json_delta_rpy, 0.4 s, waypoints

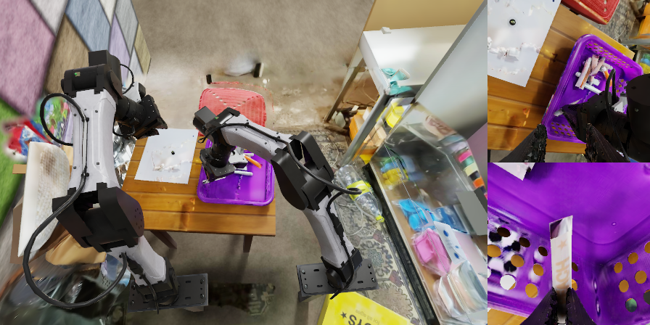R 307 100 59, -16 31 -94, -90 -44 1, 8. L 365 211 254, 27 -35 -90, 26 -87 42, 29. Camera -105 24 855, 50 -3 -87, -8 -100 -1

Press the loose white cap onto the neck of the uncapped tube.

{"right": {"position": {"x": -19.2, "y": -29.7, "z": -20.8}, "rotation": {"roll": -16.7, "pitch": -7.5, "yaw": 4.8}, "grip": 0.02}, "left": {"position": {"x": -1.2, "y": -0.1, "z": -6.7}, "rotation": {"roll": -1.1, "pitch": 1.2, "yaw": -0.6}}}
